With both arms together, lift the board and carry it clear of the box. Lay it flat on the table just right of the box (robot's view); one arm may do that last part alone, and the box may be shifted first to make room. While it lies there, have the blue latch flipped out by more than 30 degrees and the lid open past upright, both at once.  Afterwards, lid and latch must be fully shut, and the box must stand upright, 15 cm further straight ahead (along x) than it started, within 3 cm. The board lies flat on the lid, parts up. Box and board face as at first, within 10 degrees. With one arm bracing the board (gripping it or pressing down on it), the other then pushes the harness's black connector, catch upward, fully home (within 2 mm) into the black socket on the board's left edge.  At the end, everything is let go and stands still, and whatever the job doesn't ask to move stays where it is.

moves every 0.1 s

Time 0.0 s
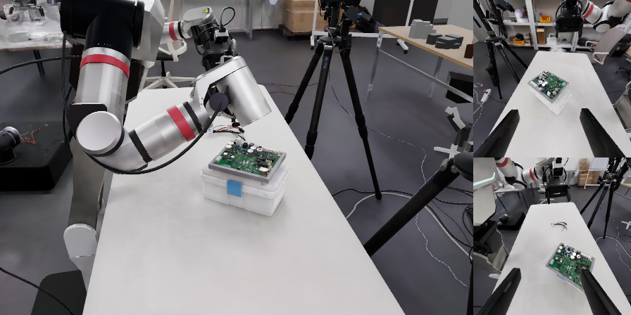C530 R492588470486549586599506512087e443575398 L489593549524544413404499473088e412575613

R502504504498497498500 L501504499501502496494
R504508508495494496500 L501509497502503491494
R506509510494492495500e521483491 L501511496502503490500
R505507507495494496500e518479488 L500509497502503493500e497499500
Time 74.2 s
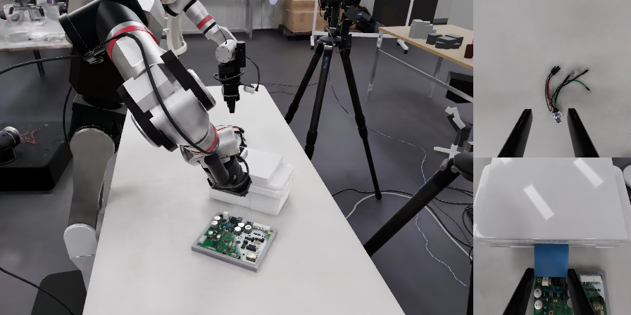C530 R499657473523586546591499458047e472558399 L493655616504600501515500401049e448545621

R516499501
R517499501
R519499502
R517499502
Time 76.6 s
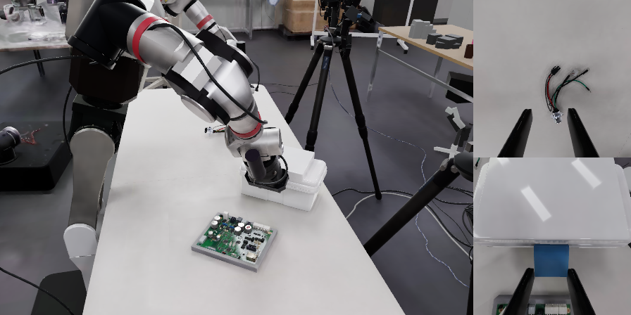C530 R524657478523586546591499458047e490553415 L493655616504600501515500401049e448545621

R509497500
R508497500e500501500
R508498500e499502499
R508499500
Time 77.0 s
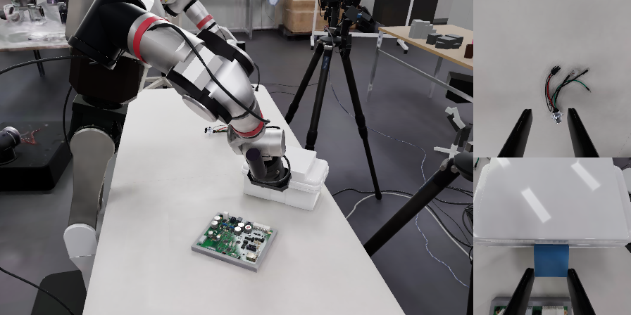C530 R526657479523586546591498458047e491553416 L493655616504600501515500401049e448545621

R507499499
R507498500
R507498500
R507498500
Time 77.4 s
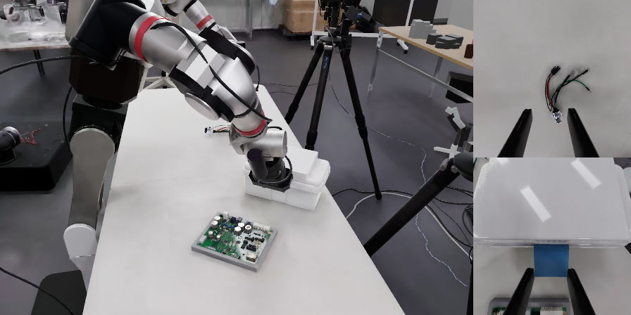C530 R527657479523586546591498458047e492552417 L493655616504600501515500401049e448545621

R507498500
R507497501
R507497501e498503498
R507498500e497503497
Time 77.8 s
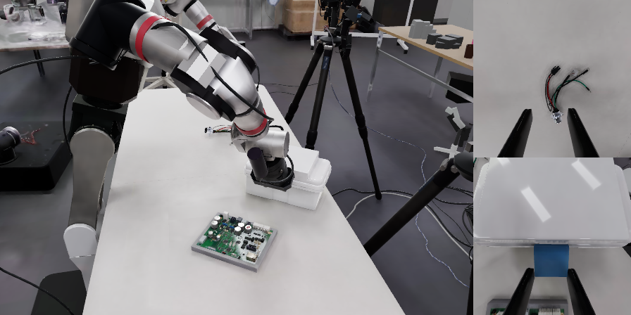C530 R528657479523586546591498459047e492552418 L493655616504600501515500401049e448545621

R507498500
R506499499
R505498499
R504498499
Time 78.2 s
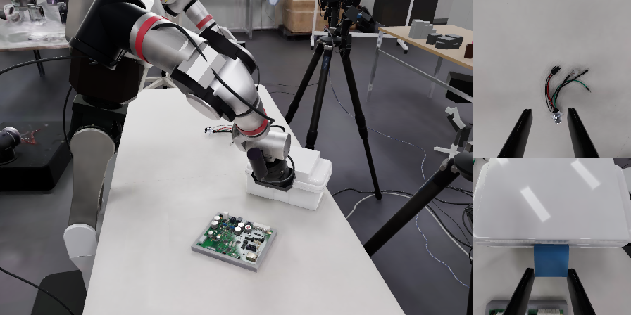C530 R529657479523586546591498458047e492552418 L493655616504600501515500401049e448545621

R504498500
R504498500
R504498500
R503499499
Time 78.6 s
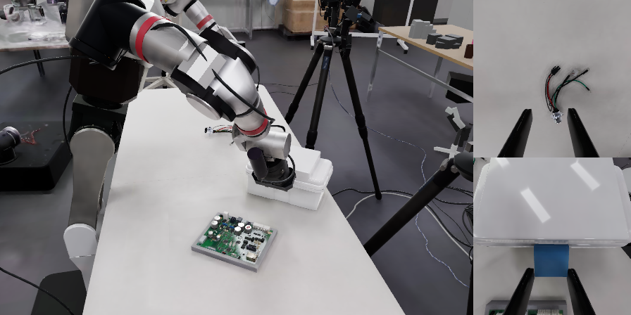C530 R529657479523586546591498458047e492552418 L493655616504600501515500401049e448545621

R503499499
R502499499
hold
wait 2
R500500500500501500508
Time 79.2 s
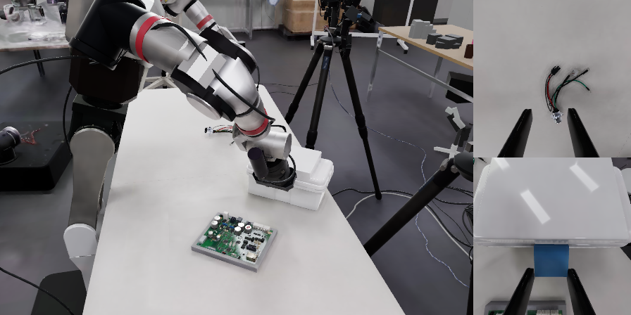C530 R530657479524585546590498457047e492552418 L493655616504600501515500401049e448545621

hold
hold
hold
hold
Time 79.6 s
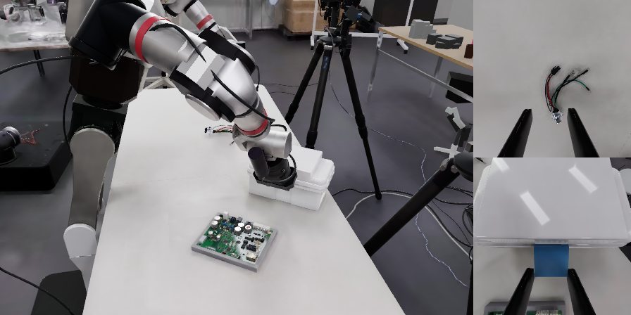C530 R530657479524585546590498457047e492553418 L493655616504600501515500401049e448545621

R499501500500500500514
R499501499500500500509
hold
hold
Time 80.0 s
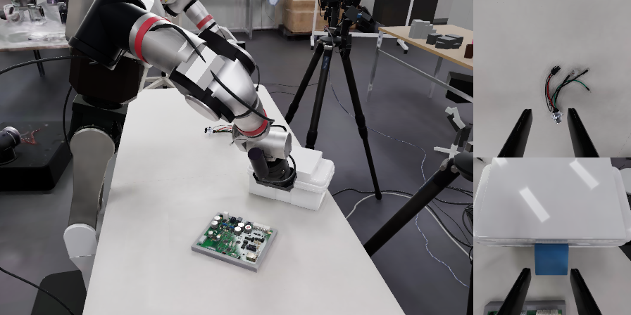C530 R530657479524585546590498457057e491553417 L493655616504600501515500401049e448545621

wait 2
R499495498500500501500
R498489495499500502500
R499487494
R499492497499499501489e497497493
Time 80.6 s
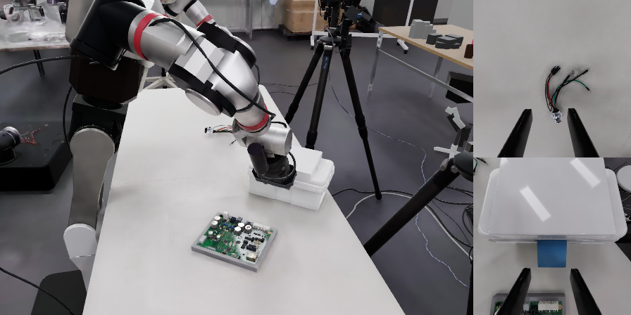C530 R529653477522586545590499457054e492549416 L493655616504600501515500401049e448545621

R500497499499499501488
R501501502500501501479
R502504502500500500484
R501509504500500500481
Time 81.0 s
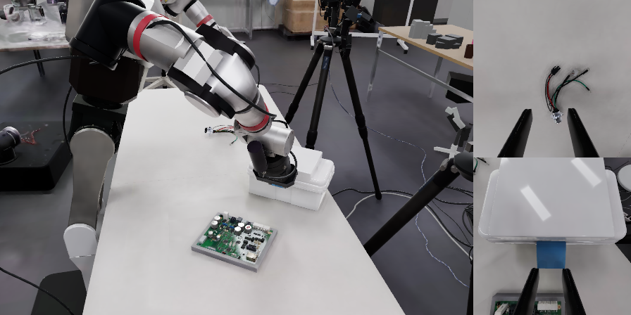C530 R530654478522587545590500457029e491550416 L493655616504600501515500401049e448545621

R501512504500500500488
R501513505500500500494
R502514505e498515506
R501511504e497513504
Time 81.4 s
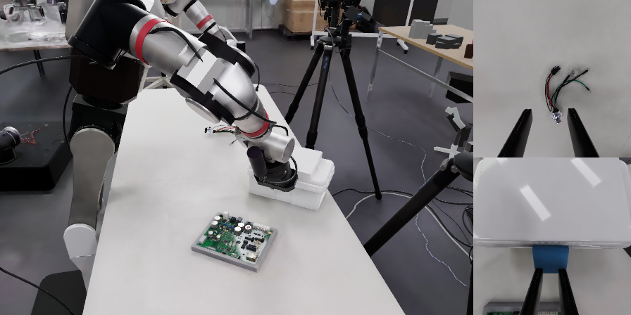C530 R531658479522587545590499457021e492554418 L493655616504600501515500401049e448545621

R501509506
R503510508
R502508508
R503506508
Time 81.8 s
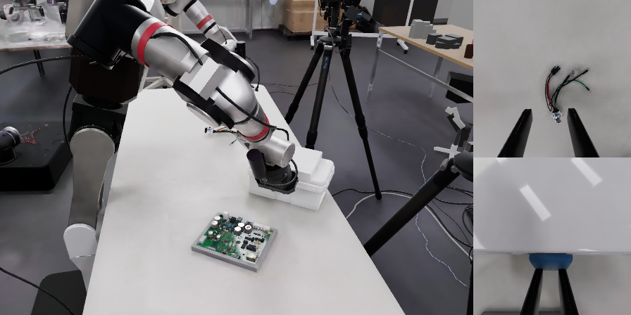C530 R531662481522587545590500457021e492558421 L493655616504600501515500401049e448545621

R504505510
R504503510
R503502509
R502501506
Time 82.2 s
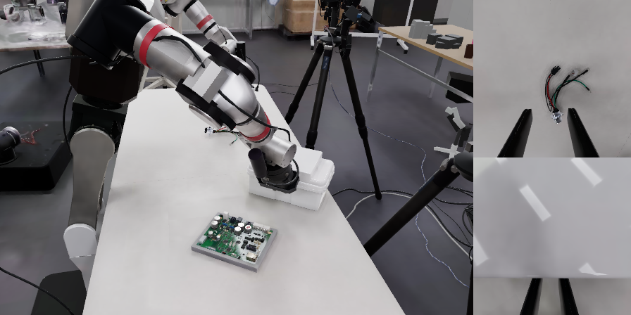C530 R533664485522587545590500457021e492560424 L493655616504600501515500401049e448545621

R501500504
R499498496
R496497491
R496497490
